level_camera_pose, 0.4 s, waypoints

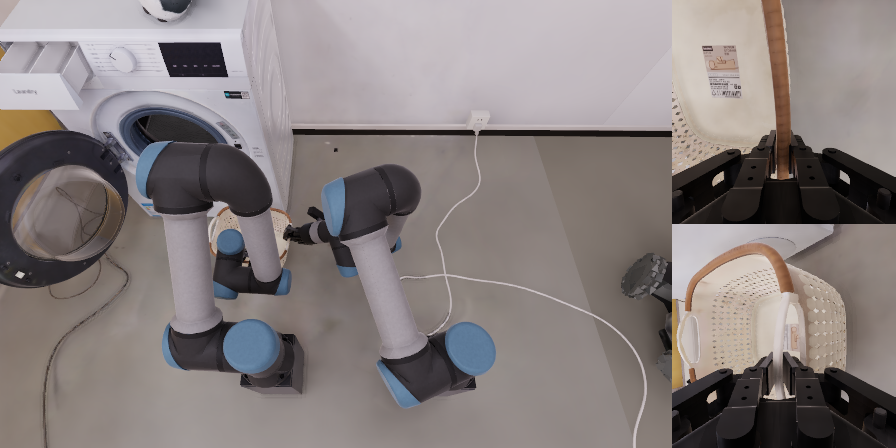R -192 1167 593, -74 64 22, 64 76 -9, 8. L -371 1179 504, -21 96 20, -13 17 -98, 8. Camera 1373, -1 87 48, 100 1 0
R452792398426564522564576491008 L407795376479596520487517402008

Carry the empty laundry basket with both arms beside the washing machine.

R494790396426564523564577492000 L449793373479596520488518402000
